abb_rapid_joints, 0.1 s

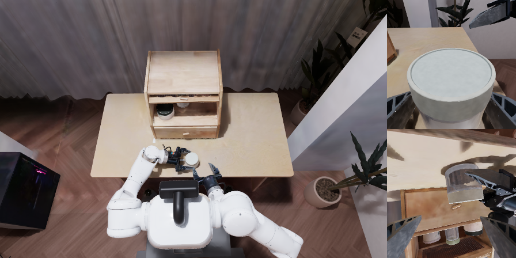R joints -126 -42 56 -128 -152 7 32, 298 -98 104, 90 29 -33, -26 96 14, 86. L joints 74 -70 -59 -71 -4 -7 -68, 360 -40 21, -5 -92 -39, -100 5 0, 77. Camera -120 -49 1350, 46 -1 -89, -3 -100 -1
T_ROB_R: MoveAbsJ [-126.4,-41.6,56.3,-127.8,-151.8,7.3,31.9], vmax, fine, tool0;
T_ROB_R: g_MoveTo 86.2;
T_ROB_L: MoveAbsJ [74.3,-69.7,-58.6,-71.0,-3.9,-6.6,-68.1], vmax, fine, tool0;
T_ROB_L: g_MoveTo 77.4;

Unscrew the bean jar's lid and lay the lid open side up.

T_ROB_R: MoveAbsJ [-124.8,-43.5,54.0,-127.3,-155.0,4.3,32.8], vmax, fine, tool0;
T_ROB_L: g_MoveTo 36.2;
